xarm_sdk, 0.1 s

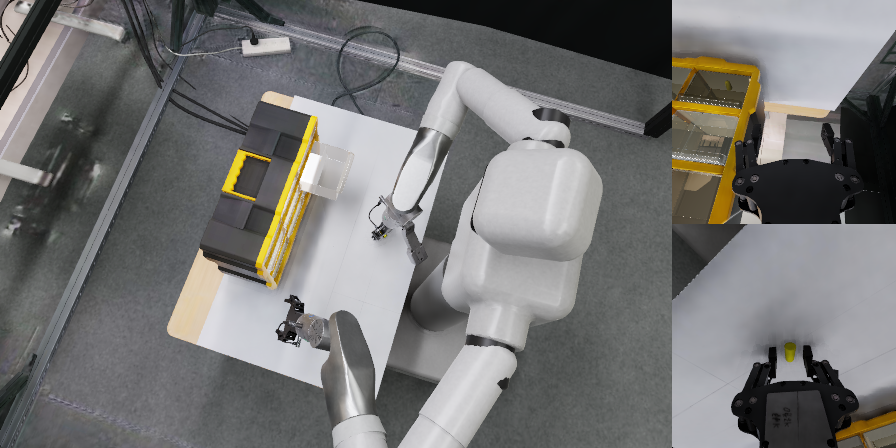R 239 -87 16, 9 2 -100, 56 83 7, 31. L 398 238 172, 50 -9 -86, -6 99 -14, 69. Camera 234 328 1438, 9 -27 -96, -95 -33 0
right.set_servo_cartesian([238.8, -87.4, 16.2, 176.1, 3.3, 145.8])
right.set_gripper_position(377)
left.set_servo_cartesian([398.3, 237.7, 172.2, -170.9, 29.2, -171.9])
left.set_gripper_position(835)

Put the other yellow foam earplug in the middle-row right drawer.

right.set_servo_cartesian([237.9, -85.7, 16.1, 176.0, 3.2, 145.9])
right.set_gripper_position(238)
left.set_servo_cartesian([398.3, 237.7, 172.2, -171.0, 29.2, -171.9])
left.set_gripper_position(846)
